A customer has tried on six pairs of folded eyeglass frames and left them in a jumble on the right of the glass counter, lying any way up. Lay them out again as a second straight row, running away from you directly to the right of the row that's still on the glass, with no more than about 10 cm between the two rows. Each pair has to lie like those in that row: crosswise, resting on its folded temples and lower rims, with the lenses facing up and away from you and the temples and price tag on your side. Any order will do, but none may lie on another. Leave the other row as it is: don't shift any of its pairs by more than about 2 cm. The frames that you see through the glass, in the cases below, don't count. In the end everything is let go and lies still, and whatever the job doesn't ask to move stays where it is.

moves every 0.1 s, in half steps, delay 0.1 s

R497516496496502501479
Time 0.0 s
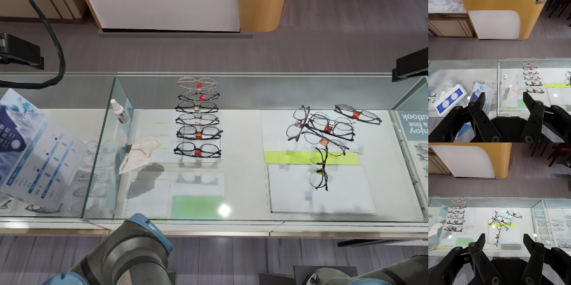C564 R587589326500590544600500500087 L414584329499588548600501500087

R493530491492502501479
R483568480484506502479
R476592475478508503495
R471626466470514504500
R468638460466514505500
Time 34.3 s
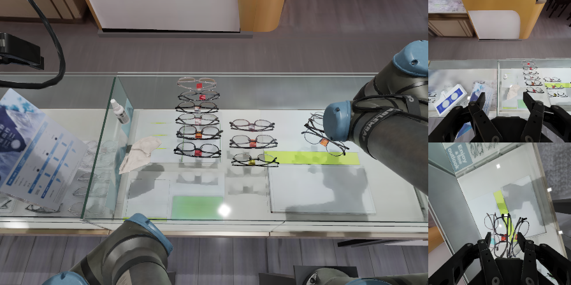C564 R600670348505599510464511408064 L414584329499588548600501500087

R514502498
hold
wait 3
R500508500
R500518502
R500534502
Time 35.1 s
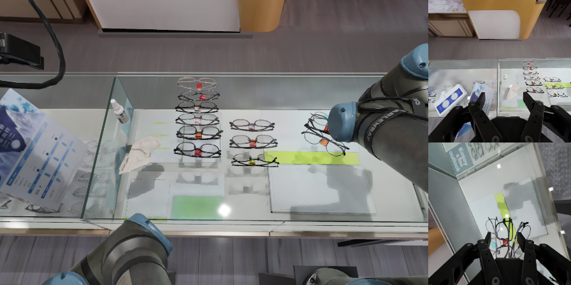C564 R602671348504599511463512408064 L414584329499588548600501500087

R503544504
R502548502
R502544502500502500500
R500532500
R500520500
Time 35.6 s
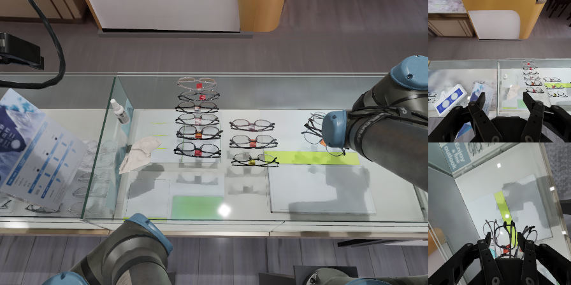C564 R602680349504599512463512408064 L414584329499588548600501500087

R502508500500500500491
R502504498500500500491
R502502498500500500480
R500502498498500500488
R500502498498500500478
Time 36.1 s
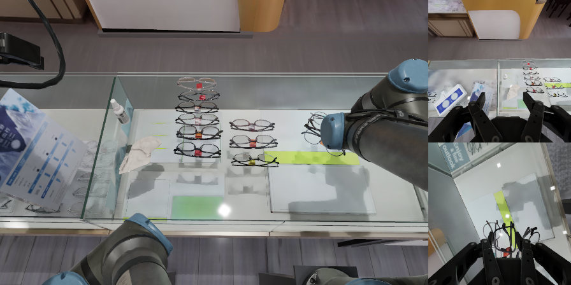C564 R603682350504599512463513408052 L414584329499588548600501500087

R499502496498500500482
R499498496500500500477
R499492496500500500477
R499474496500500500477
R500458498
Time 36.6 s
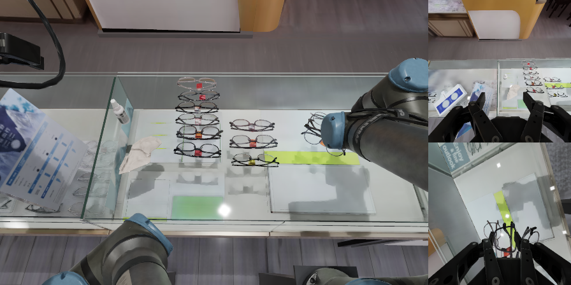C564 R603681349504599511463512408050 L414584329499588548600501500087

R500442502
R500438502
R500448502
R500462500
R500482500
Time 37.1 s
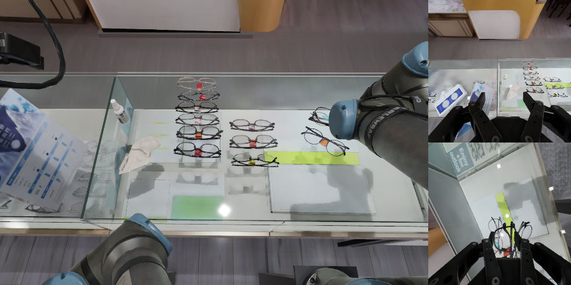C564 R603669349504599511463512408050 L414584329499588548600501500087

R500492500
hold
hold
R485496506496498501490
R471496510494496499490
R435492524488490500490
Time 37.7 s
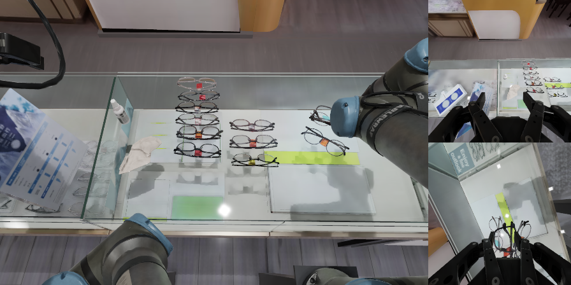C564 R601668350504599510463511408050 L414584329499588548600501500087

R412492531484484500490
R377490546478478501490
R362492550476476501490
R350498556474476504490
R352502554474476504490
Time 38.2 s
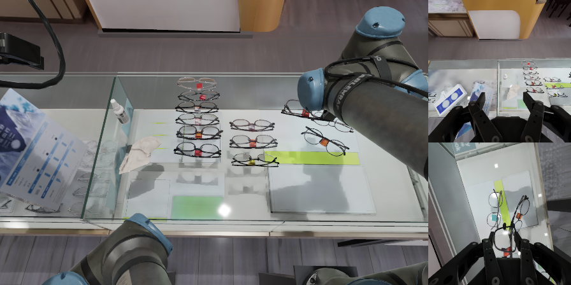C564 R575666360503600495478495402050 L414584329499588548600501500087

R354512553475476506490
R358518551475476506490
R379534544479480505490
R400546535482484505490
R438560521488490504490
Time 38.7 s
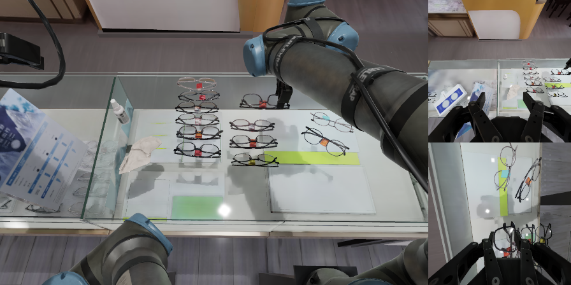C564 R546671371501597477495478403050 L414584329499588548600501500087

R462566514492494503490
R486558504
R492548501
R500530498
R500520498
